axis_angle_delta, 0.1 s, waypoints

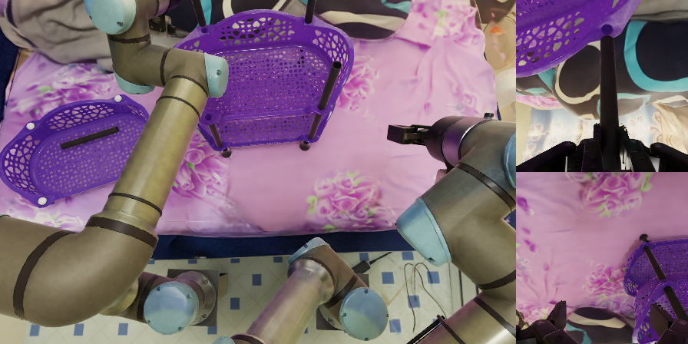R 373 -294 457, 50 -2 -87, 3 100 -1, 88. L 749 194 461, 80 -22 -55, 26 97 0, 20. Camera 121 1 1034, 27 3 -96, 2 -100 -3

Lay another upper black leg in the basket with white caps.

left position: 0.3 0.9 0.5; rotation: 0.39 -0.88 0.28 0.7; gripper: 0.0
